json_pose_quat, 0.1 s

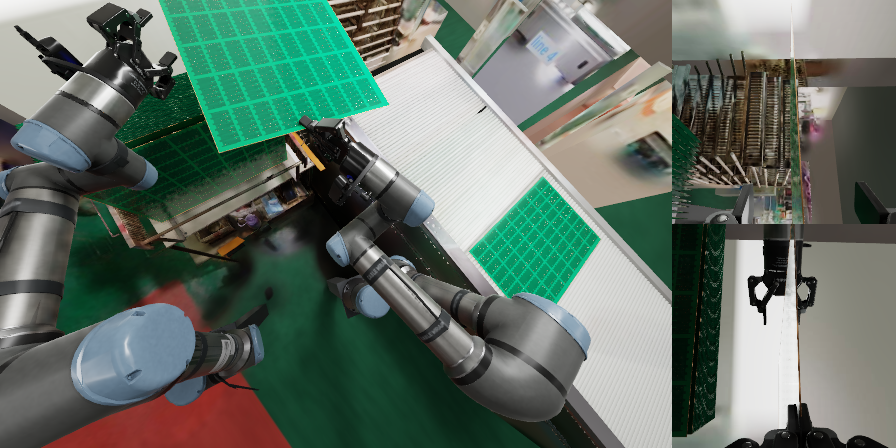R 476 -193 330, 82 57 4, -5 0 100, 4. L 742 45 329, 80 -60 0, 0 0 100, 70. Camera 182 -100 674, 18 -23 -96, -32 -93 16
{"right": {"position": [0.476, -0.193, 0.330], "rotation": [0.341, 0.312, 0.617, 0.636], "gripper": 0.004}, "left": {"position": [0.742, 0.045, 0.329], "rotation": [0.633, 0.633, 0.315, 0.314], "gripper": 0.070}}

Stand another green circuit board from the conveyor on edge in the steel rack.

{"right": {"rotation": [0.341, 0.313, 0.617, 0.636], "gripper": 0.000}, "left": {"position": [0.746, 0.033, 0.330], "rotation": [0.633, 0.632, 0.316, 0.316], "gripper": 0.039}}
